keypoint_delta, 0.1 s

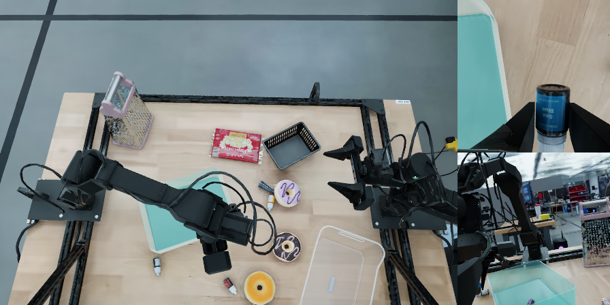R 252 792 318, -98 -18 5, 3 15 99, 80. L -33 913 167, 11 99 -7, 21 -9 -97, 19. Camera 1024, 0 91 42, 100 0 0

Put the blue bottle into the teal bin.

L501501525491502520497499484
